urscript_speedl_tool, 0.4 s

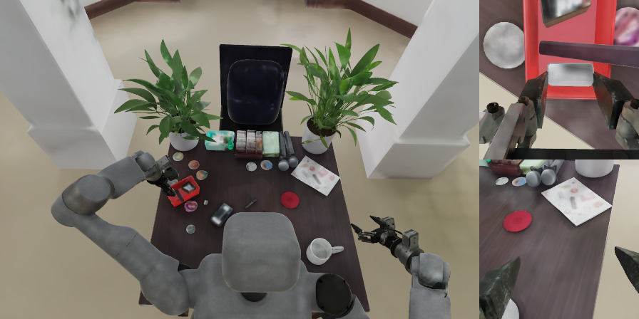R 496 1079 442, -32 57 76, 92 1 39, 88. L -290 1209 628, 19 97 13, 56 0 -83, 40. Camera 1286, 2 83 56, 100 -2 0

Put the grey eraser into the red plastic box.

speedl(in_tool([0.000, 0.000, 0.000, 0.00, 0.00, 0.00]), a=5) # right
rq_move(0) # right
speedl(in_tool([-0.010, -0.001, 0.036, 0.00, 0.00, 0.00]), a=5) # left
rq_move(255) # left
